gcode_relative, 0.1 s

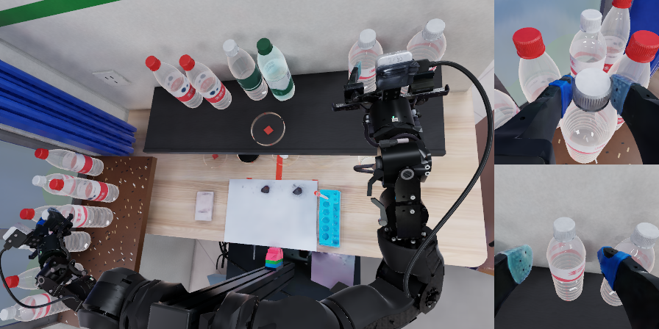R 442 -261 413, 96 10 -25, 11 -99 1, 56. L 133 571 322, 68 68 -27, 71 -70 1, 30. Camera 151 -212 897, 20 34 -92, 8 -94 -33

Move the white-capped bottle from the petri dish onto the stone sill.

T1 G91 G1 X0.0 Y0.0 Z0.0 A0.0 B0.0 C0.0 S56.0
T2 G91 G1 X0.3 Y-0.3 Z-0.4 A0.0 B0.0 C0.0 S0.0
